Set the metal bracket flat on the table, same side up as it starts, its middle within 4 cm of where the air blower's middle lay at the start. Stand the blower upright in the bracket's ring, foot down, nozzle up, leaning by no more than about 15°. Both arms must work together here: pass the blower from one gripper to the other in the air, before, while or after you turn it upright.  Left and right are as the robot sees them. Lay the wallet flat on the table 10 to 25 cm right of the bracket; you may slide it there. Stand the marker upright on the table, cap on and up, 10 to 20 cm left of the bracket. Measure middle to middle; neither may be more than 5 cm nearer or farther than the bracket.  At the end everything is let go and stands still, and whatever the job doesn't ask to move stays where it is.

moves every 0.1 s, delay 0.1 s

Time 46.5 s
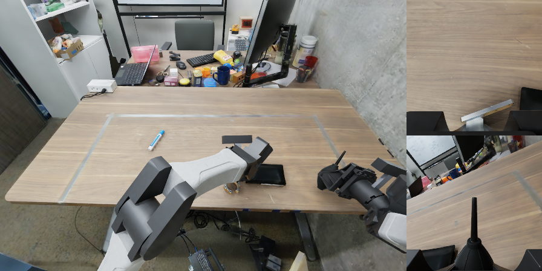C546 R598638335486527595591543501040 L525654345491575565600506507022

L497506508503496500490
L496507508503496500490
L496507507503496501490
L496506507503496501490
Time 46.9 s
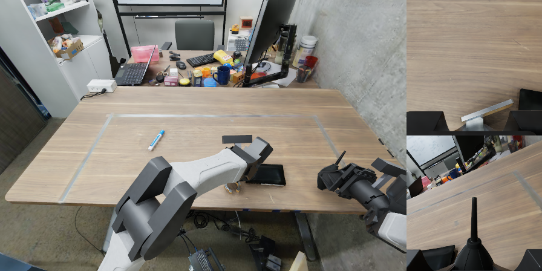C546 R598638335486527595591543501040 L525655346491575566600506507022

L495505507503496501490
L495504507503496500490
L496503507503496500490
L496503506503496500490
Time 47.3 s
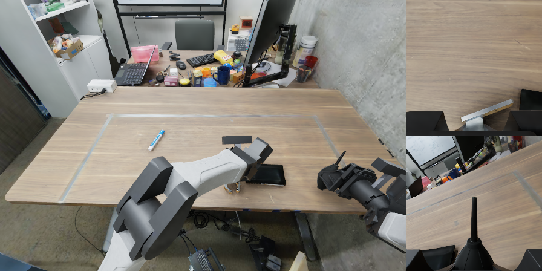C546 R598638335486527595591543501040 L525655346491575566600506508022

L496502505502497501490
L498501503
hold
hold
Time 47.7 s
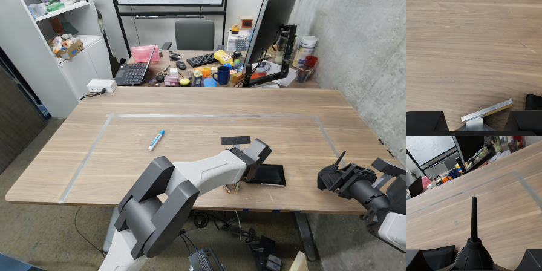C546 R598638335486527595591543501040 L524656347488573567599506510022

L501498500
L501498500
L501498500
L501498500
L501498500
L501498500
L501498500
L501498500
L501498500
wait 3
L501498500
hold
hold
L501498500500500499524
L501499500500500499524
L501499500500500499523
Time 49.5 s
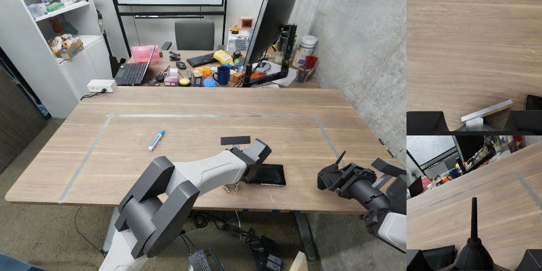C546 R598638335486527595591543501040 L524656348488573567599506511032

hold
hold
hold
hold
